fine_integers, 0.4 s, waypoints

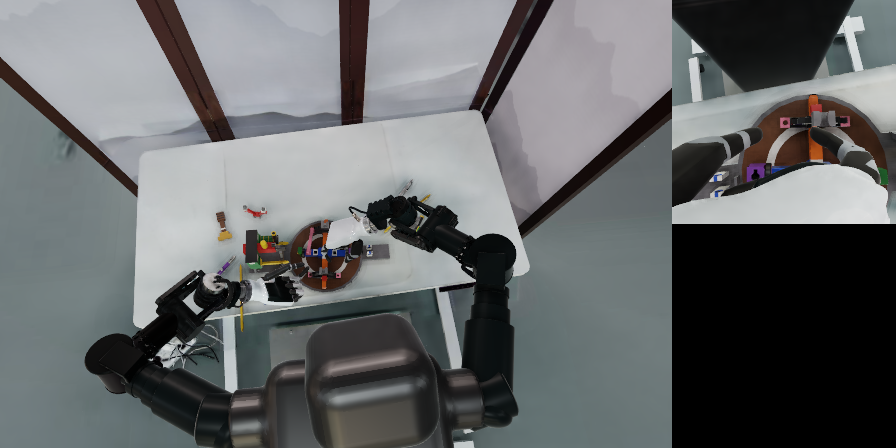R 355 3 149, -51 6 -86, 13 99 -1, 37, tips -32 127 185, -37 178 193, -34 130 137, -57 133 135, -75 133 133. L 336 94 189, 63 -76 15, -7 -25 -97, 26, tips 47 129 181, 54 171 190, 48 129 136, 70 130 131, 89 132 128. Camera 40 19 1244, 36 -2 -93, -8 -100 -2
35468,297,14877,-1776,-25966,-409,3682,-3152,12683,18526,-3663,17838,19277,-3436,13029,13714,-5705,13260,13540,-7538,13263,13332,33566,9413,18891,-8030,16554,-20871,2623,4724,12880,18141,5399,17058,18961,4791,12907,13563,6956,13015,13107,8860,13210,12809

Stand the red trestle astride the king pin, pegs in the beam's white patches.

35479,237,14840,-1776,-25966,-406,4048,-3117,12802,18475,-3644,17712,19263,-3436,13029,13714,-5705,13260,13540,-7538,13263,13332,35084,10518,21077,-4086,17941,-20601,3018,4703,12935,18116,5382,16972,18944,4791,12907,13563,6949,13018,13090,8860,13211,12809
